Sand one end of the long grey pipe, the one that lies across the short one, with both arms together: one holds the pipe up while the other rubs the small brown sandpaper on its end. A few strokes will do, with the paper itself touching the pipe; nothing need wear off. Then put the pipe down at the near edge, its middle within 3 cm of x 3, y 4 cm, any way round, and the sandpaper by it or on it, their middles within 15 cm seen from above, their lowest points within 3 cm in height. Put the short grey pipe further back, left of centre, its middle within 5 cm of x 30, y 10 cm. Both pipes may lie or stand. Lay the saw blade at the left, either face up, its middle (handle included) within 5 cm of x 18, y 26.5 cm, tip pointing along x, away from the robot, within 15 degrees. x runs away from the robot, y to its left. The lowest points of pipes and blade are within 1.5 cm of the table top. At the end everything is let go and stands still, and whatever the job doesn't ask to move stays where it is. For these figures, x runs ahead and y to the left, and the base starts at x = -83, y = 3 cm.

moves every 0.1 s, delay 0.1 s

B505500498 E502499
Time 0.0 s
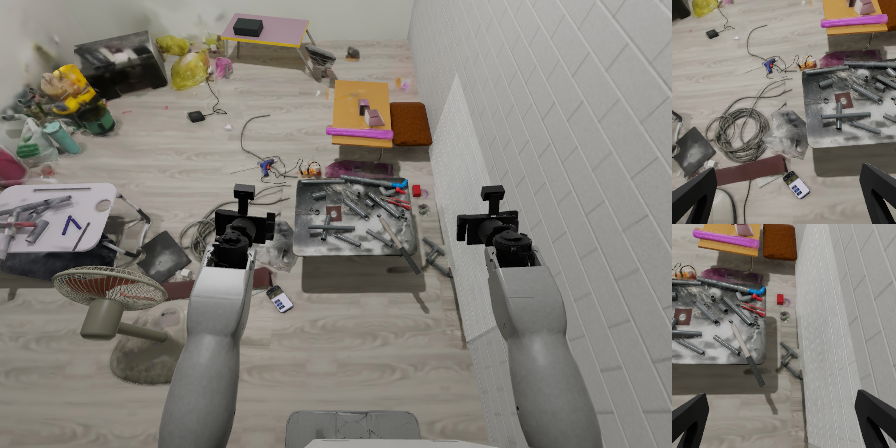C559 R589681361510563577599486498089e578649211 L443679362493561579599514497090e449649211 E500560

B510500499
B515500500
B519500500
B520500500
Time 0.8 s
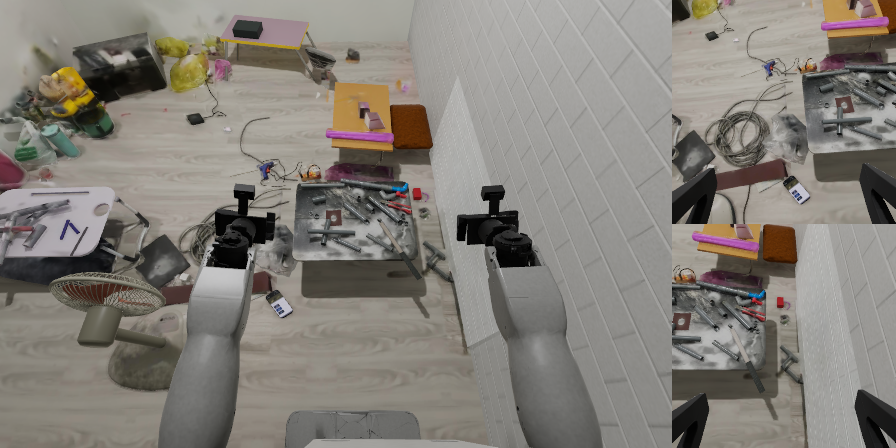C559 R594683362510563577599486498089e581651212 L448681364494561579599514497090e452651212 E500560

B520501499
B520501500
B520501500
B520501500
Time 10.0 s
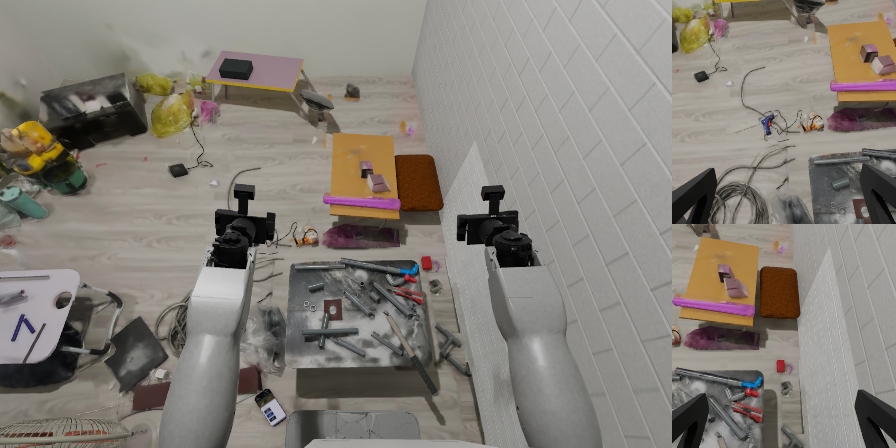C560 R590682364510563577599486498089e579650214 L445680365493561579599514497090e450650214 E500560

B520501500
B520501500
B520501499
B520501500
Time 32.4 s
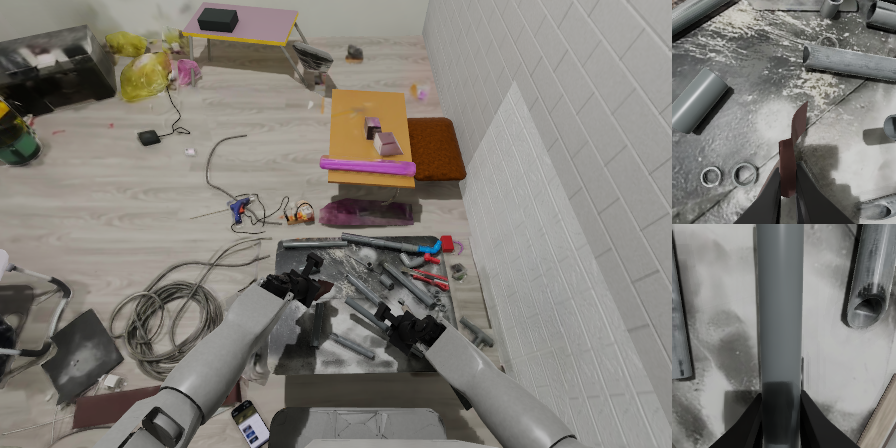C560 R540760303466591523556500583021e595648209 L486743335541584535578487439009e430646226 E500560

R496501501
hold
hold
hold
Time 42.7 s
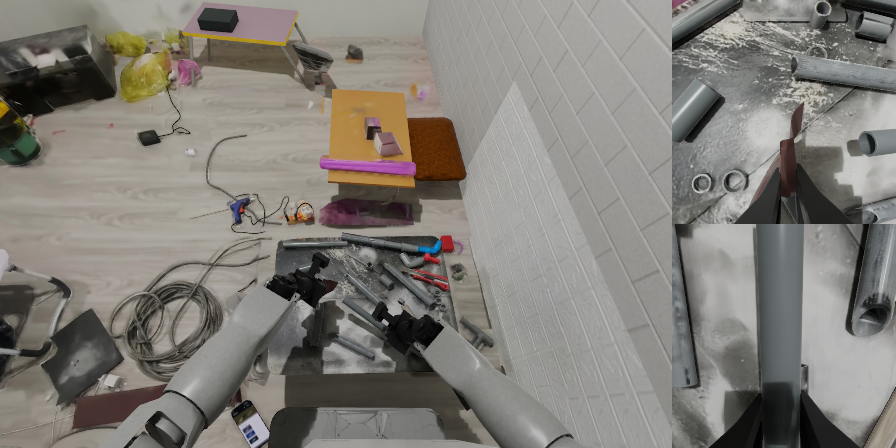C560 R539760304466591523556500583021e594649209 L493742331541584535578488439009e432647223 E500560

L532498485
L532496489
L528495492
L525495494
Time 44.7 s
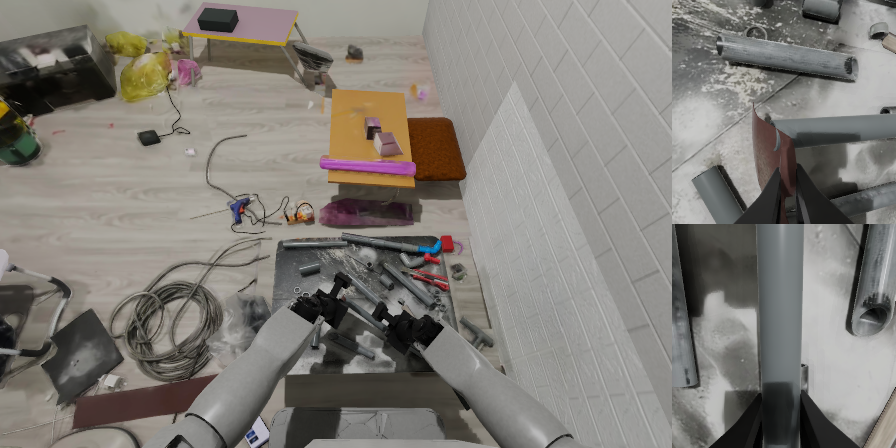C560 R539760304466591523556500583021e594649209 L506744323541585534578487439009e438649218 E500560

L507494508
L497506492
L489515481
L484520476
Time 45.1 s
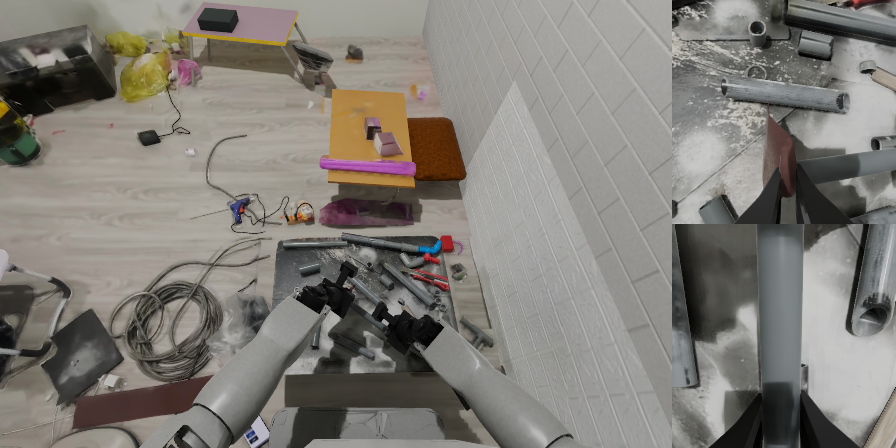C560 R539760304466591523556500583021e594649209 L508743324543583536578486439009e439649219 E500560

L492509491
L503496507
L510488518
L516484524
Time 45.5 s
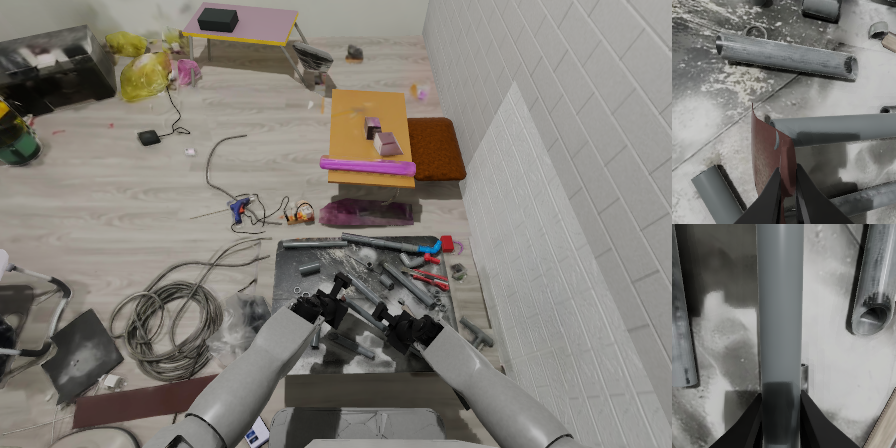C560 R539760304466591523556500583021e594649209 L505745322541585534578487439009e438649218 E500560

L507494509
L497506492
L493510487
L489515483
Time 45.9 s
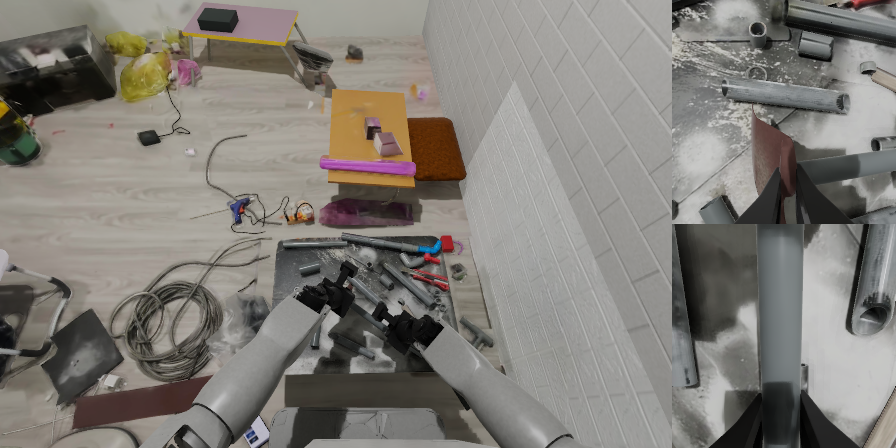C560 R539760304466591523556500583021e594649209 L508742324542583535578486439009e439649219 E500560

L490512488
L491510490
L494507493
L500499502
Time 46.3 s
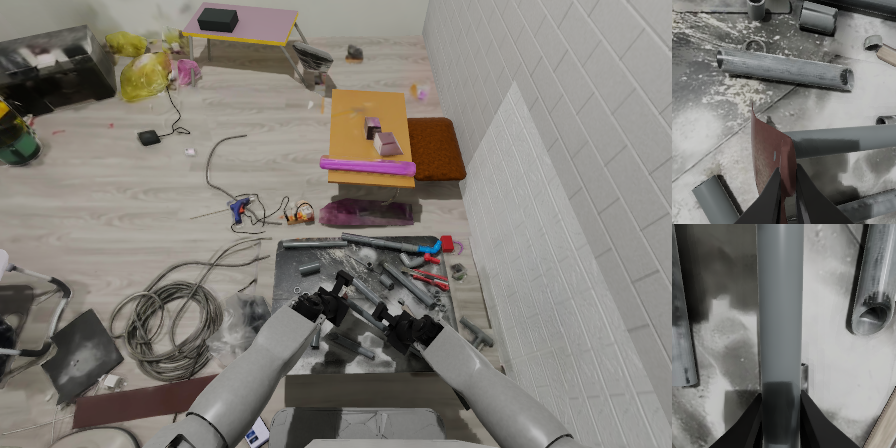C560 R539760303466591523556500583021e594649209 L505745321542584535578487439009e438649217 E500560

L506493511
L506495510
L505496508
L503499502
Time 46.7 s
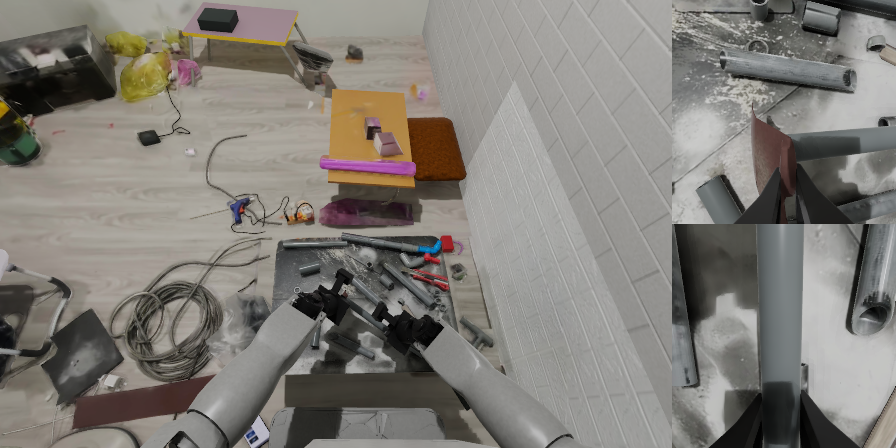C560 R539760303466591523556500583021e594649209 L506744324541584535578487439009e438649218 E500560

hold
L501502498
L500502498
L500502499
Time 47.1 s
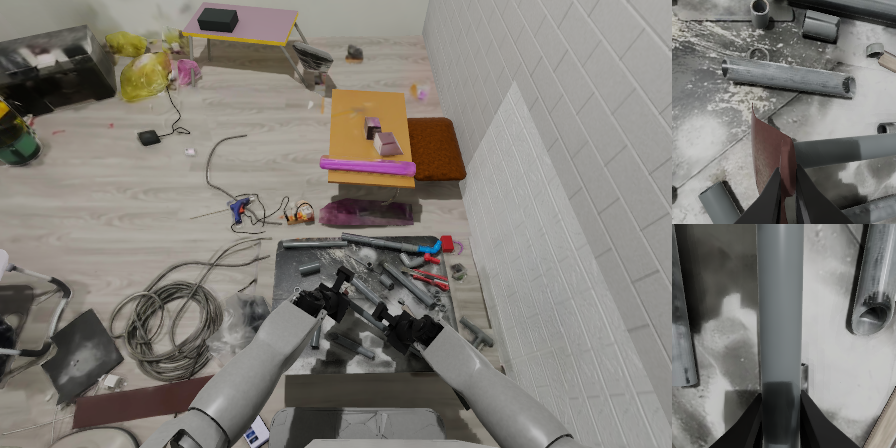C560 R539760303466591523556500583021e594649209 L506744323541584535578487439009e439649219 E500560

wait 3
R504501497 L498500502
R509501494 L496499503
R519502483 L494499504
R526502473 L493499505
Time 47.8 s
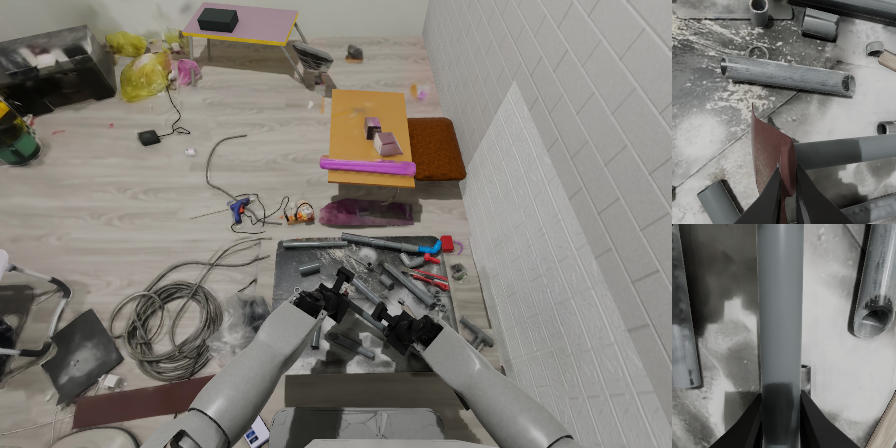C560 R538759302465591523555500583021e596648207 L506744323541584535578487439009e439649218 E500560

R528504462498498497490 L498502501500498502492
R524504458498497495490 L503504497500497503492
R515502463498497496490 L508504495500497503492
R507500463499497498490 L516506490499496502492
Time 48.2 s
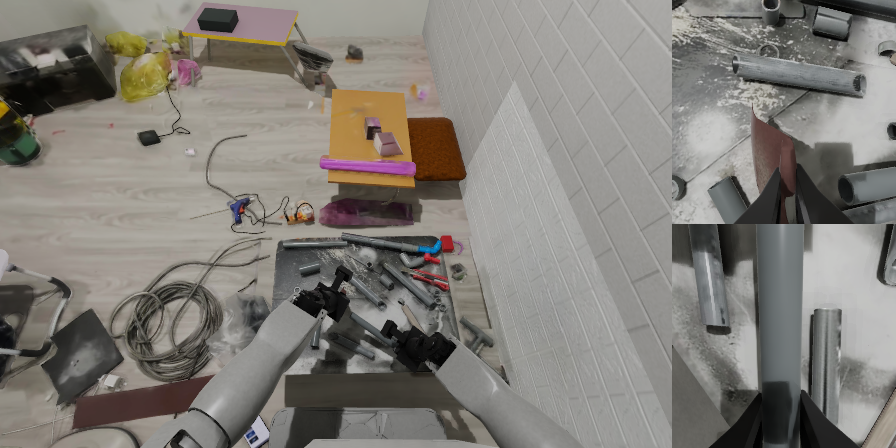C560 R544759289467592521553500585021e602646198 L506744324538585536580490441009e441649218 E500560

R507500461498496497490 L518508487498495504492
R509500459498496496490 L520509485498495504492
R509501457498496496490 L522509486499495504492
R509500458499496497490 L520509487499494504492
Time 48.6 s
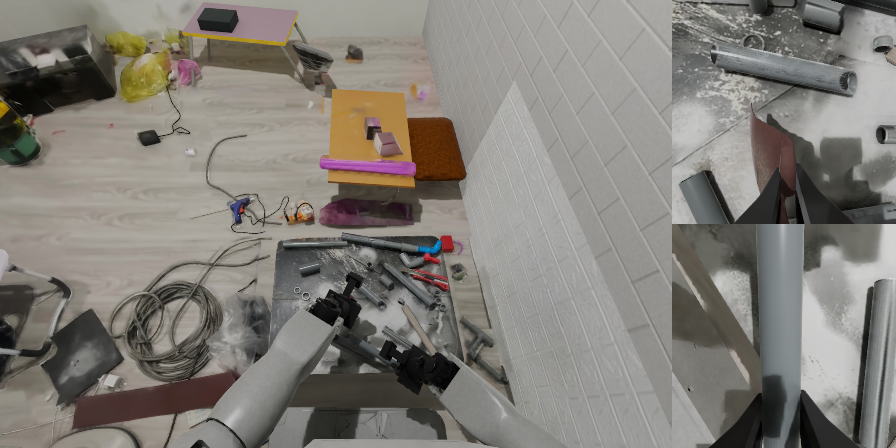C560 R544757275469593518549500587021e606643190 L512746319529588538585495447009e448651214 E500560

R508500462498497497490 L518509487498494504492
R509501470498497497490 L515513488497495504492
R508501478499498497490 L513516490497495504492
R508501489 L504521496496497504492
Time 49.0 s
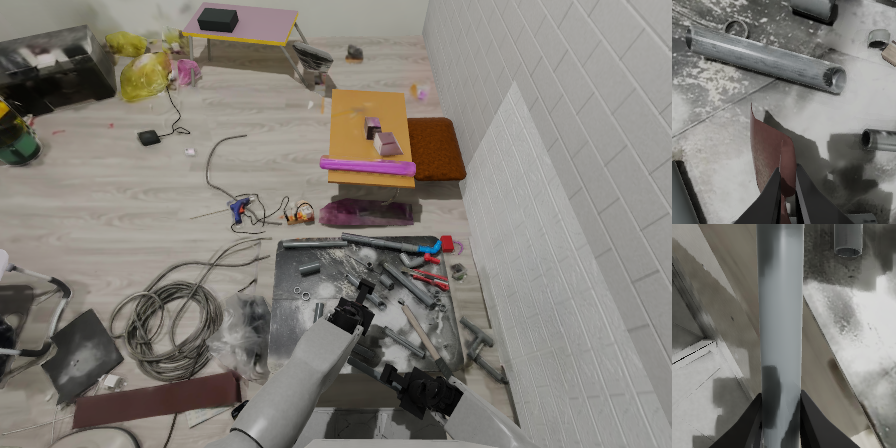C560 R544757262470595514546501589021e609641184 L518750315521590538589499454009e456651213 E500560

R507501496 L497525500495499503492
R507502499 L489525503495500503492
R508502500 L485522509496499503492
R506502500 L486518510496499502492
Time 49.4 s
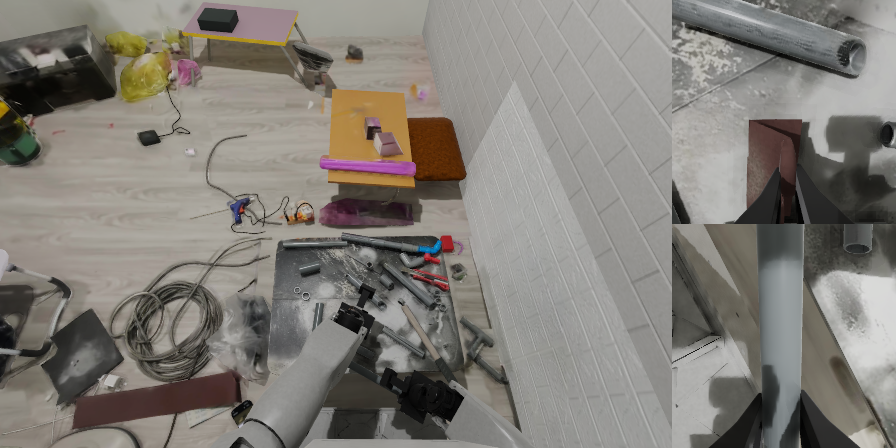C560 R544757262471595514546500589021e610640183 L515760315516593532589500455009e461651217 E500560

R504502499 L488516510497500501492
R501502499 L487515510498500501492
L485515509498500502492
L490511506
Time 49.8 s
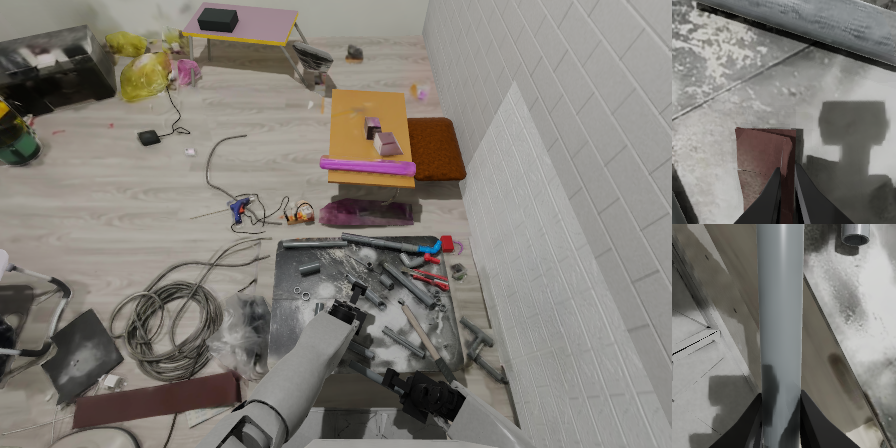C560 R545757262472595514545500589021e611640183 L509767318514595528589500455009e462650224 E500560

L495507506499500500492
L499504503499500500520
L501503502499500500520
L502502501500500500517
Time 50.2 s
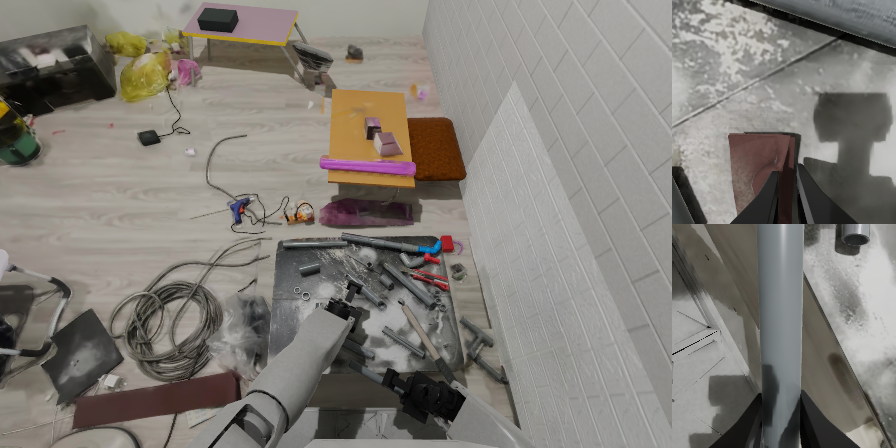C560 R545757262472595514545500589021e611640183 L508768319513595527589500455026e463650227 E500560

L501501500
L500496500
L500491501502500499500
L497480502504499498510
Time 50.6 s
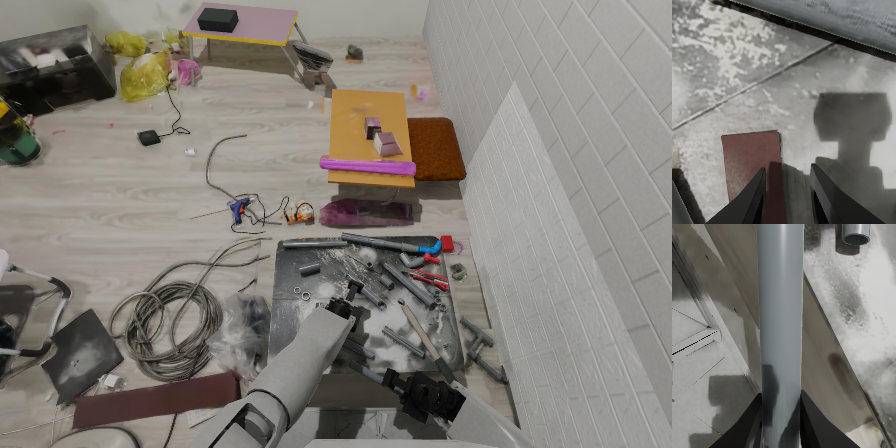C560 R545757262472595514545500589021e611640183 L510766320515595528589500455028e461650225 E500560

L492475498505498498510
L480478491505494498511
L472483486505490498506
L466492480505486499508
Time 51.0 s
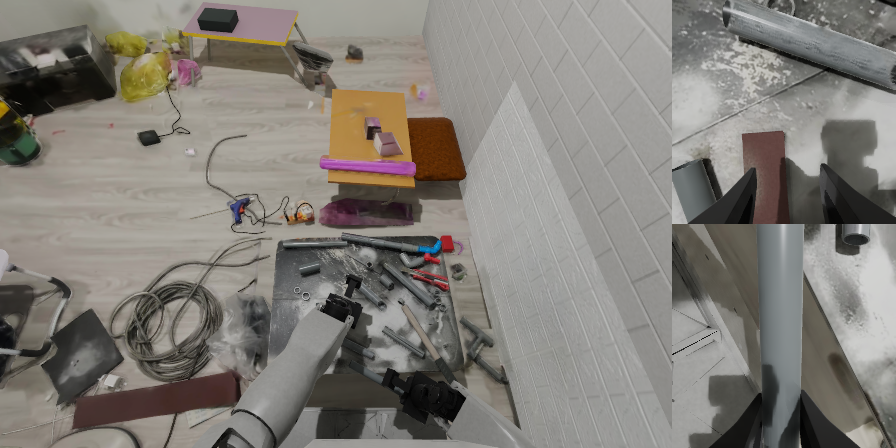C560 R545757262472595514545500589021e611640183 L505754320516592537592500461042e456651215 E500560

L468498477504486499505
L477501479502489499500
L482500484502491499500
L484498490502492499500
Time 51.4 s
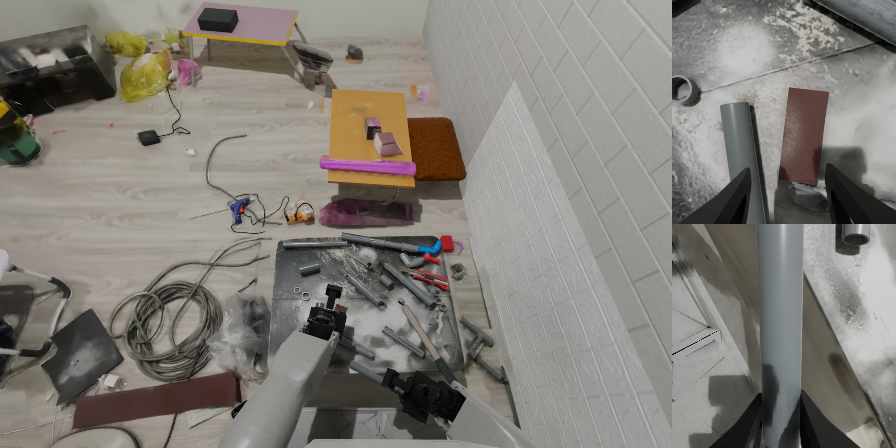C560 R545757262472595514545500589021e611640183 L494754312510590542597500477046e454651202 E500560

L485497494503493499500
L489499493502494499500
L491499494501495499500
L493501493500496499500
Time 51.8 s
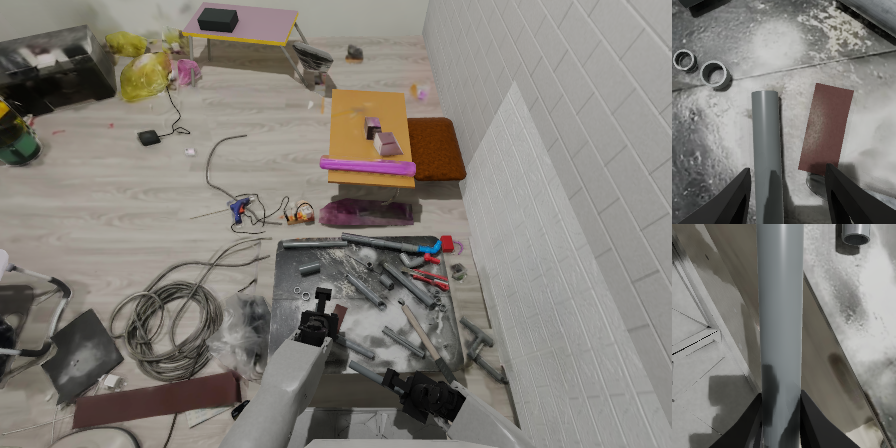C560 R545757262472595514545500589021e611640183 L489752311507589546599500485046e454651197 E500560

L494500496501496499506
L494499497501496499506
L494500496501496500500
L494500496501497500500
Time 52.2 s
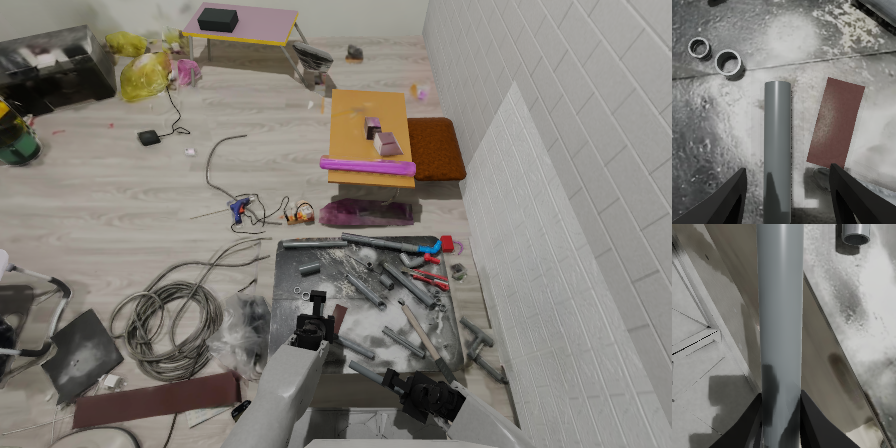C560 R545757262472595514545500589021e611640183 L486752310505588548600500490052e454651194 E500560

L497501497e497501497
hold
L497501501
L498501500
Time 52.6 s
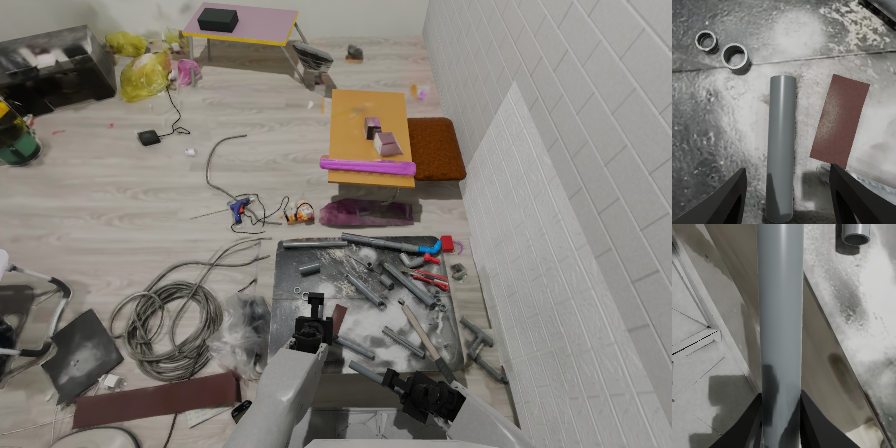C560 R545757262472595514545500589021e611640183 L486752309505588548600499492052e454651193 E500560

hold
hold
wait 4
L499506504
L499510508499501500500
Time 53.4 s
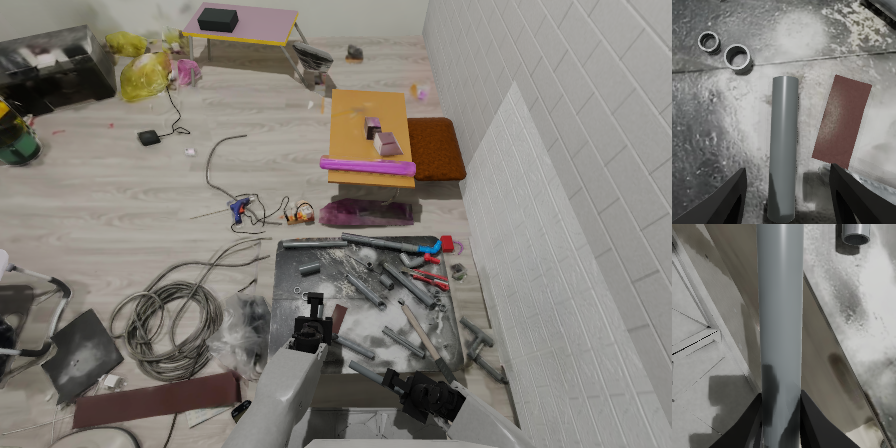C560 R545757262472595514545500589021e611640183 L486752309504587548600500492052e454651195 E500560

L498520514496502500493
L498526519494503500493
L498527516494502501495
L501524511495501501500
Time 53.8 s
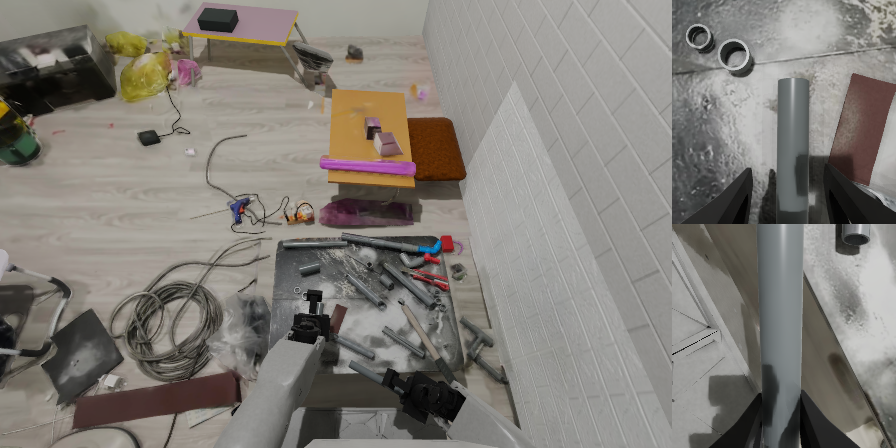C560 R545757262472595514545500589021e611640183 L483761314504591542599501489044e454651203 E500560

L505521504497501500500
L506519500
L504514499
L502510499
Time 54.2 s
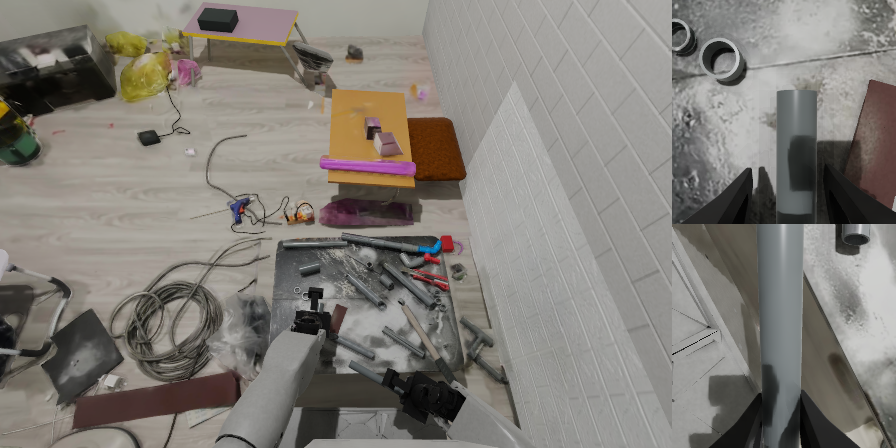C560 R545757262472595514545500589021e611640183 L484768314504592539599500489044e457652211 E500560

L503505501499500500460
L504502502500500499460
L504501502500500499471
L502501501500500500475
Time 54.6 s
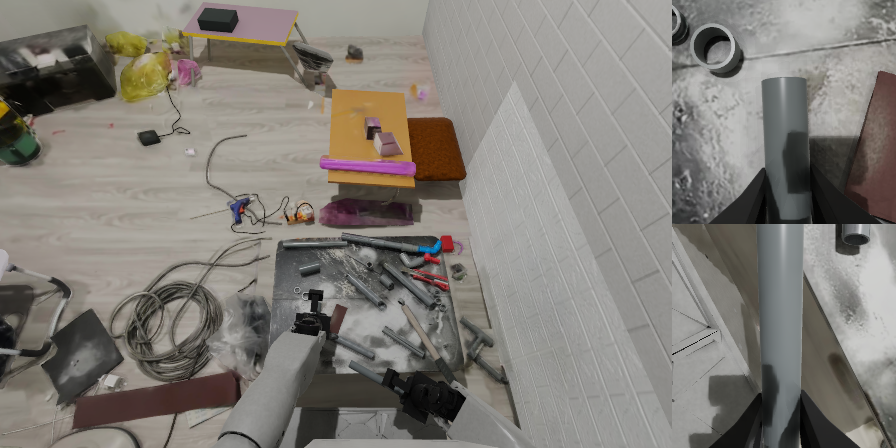C560 R545757262472595514545500589021e611640183 L484769315504592539599500489026e457652212 E500560

L502502500500500500475
L502501501500500500475
L502497501
L501493501
L501483500503500499490
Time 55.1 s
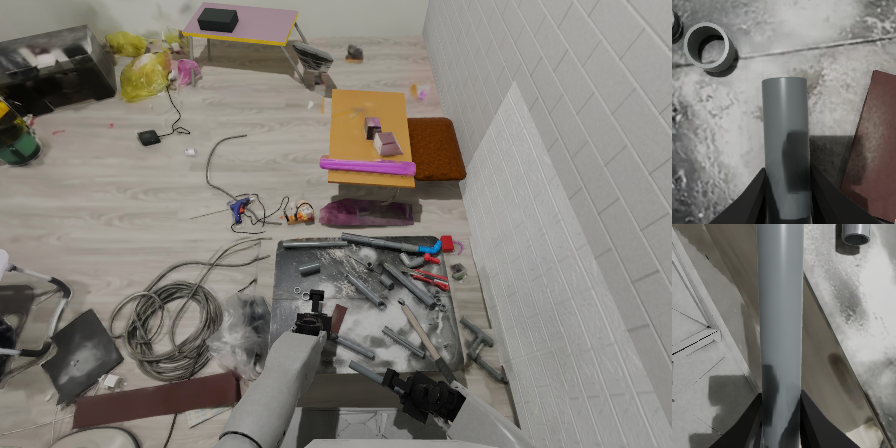C560 R545757262472595514545500589021e611640183 L486768315505592539599499488026e457652210 E500560

L499474500506500499490
L495478496505500500490
L493486493504500501490
L494495496
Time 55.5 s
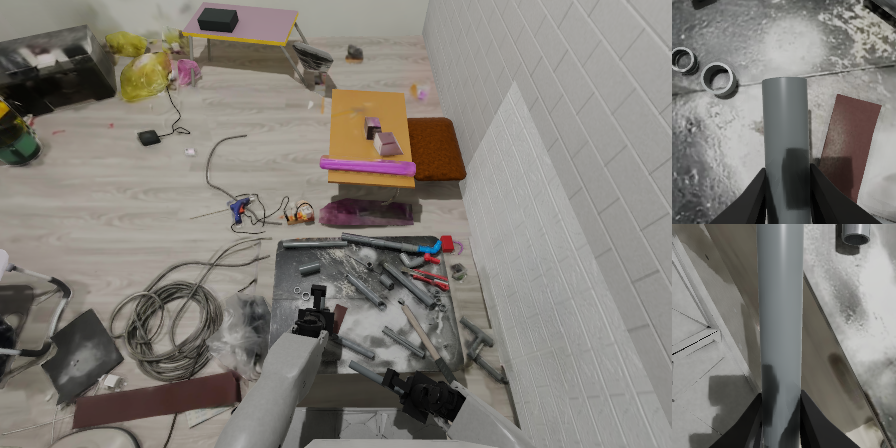C560 R545757262472595514545500589021e611640183 L487759315507589545599499488026e455651204 E500560

L496499498
L497501499
L496501500
L496502500
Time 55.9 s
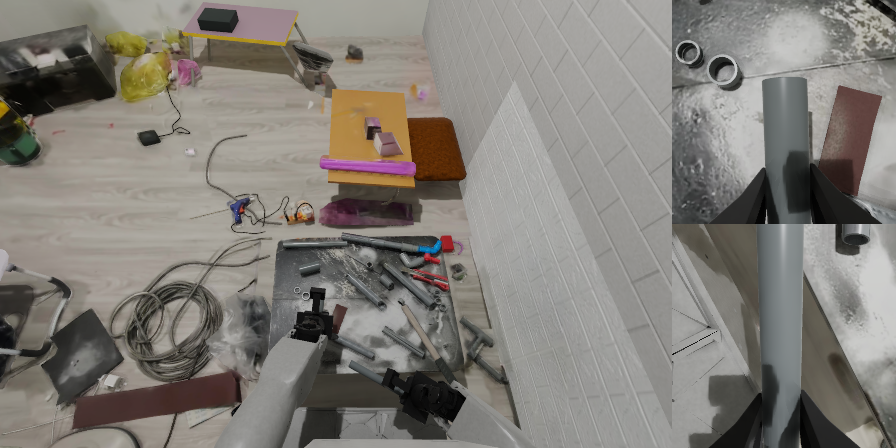C560 R545757262472595514545500589021e611640183 L486758314507589546599499488026e454651202 E500560

L496502500
L497502500
L498501500
hold
hold
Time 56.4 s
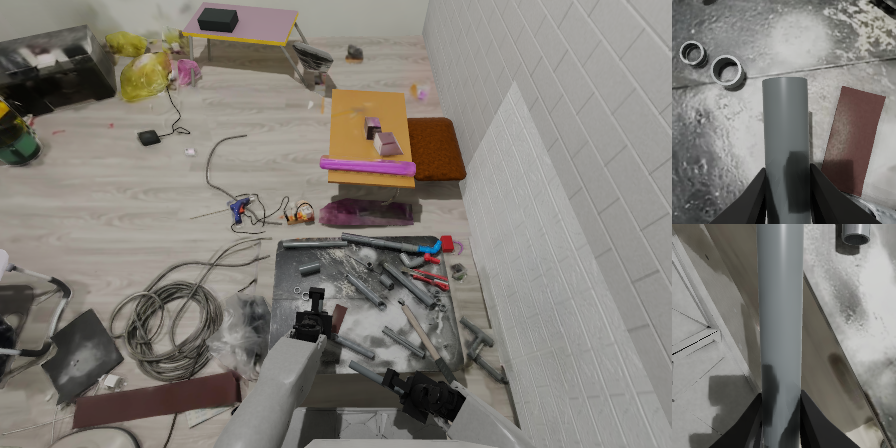C560 R545757262472595514545500589021e611640183 L486758314506589546599499488026e454651203 E500560

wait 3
R495501503 L502502508499501500490
R490502506 L504502516
R483503511499500498490 L508500530498503500490
R475503516499501498490 L513499539498504500490
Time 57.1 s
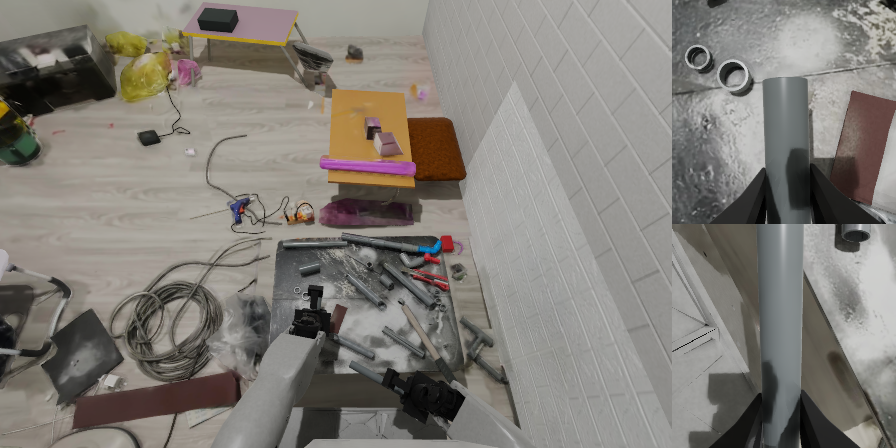C560 R546758262475596513545499589021e609641184 L484760318505590544599501487025e455651208 E500560

R468501519499501499490 L516498542499504499490
R466501519499501499490 L517497543499504499490
R469502518 L515499539498504500490
R470503518499501498490 L514501539497504500490
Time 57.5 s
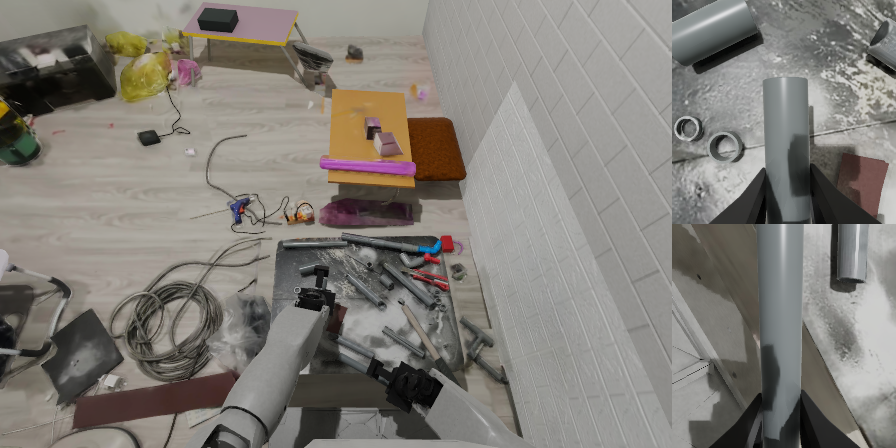C560 R536759268478597512547499588021e601645189 L489759334507591542598500482025e458650223 E500560

R478502512 L511500527
R474502515499501499490 L511502528499502500490
R470504518499501498490 L513508530499503500490
R472504515 L512510521498503500490
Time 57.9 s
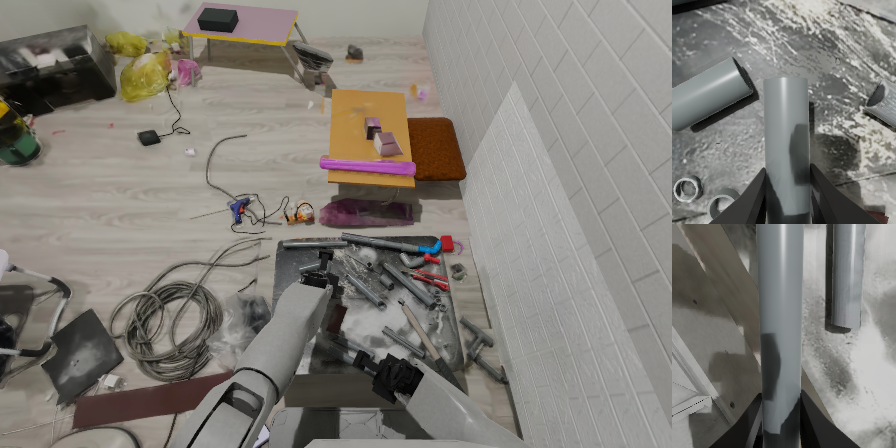C560 R529762272483598510548499588021e594648195 L491762343508592538598500478025e463647238 E500560

R472505515500501501490 L511507521
R479511512499501500490 L509513516
R489517507 L507519506
R491516505e479505505 L507514503
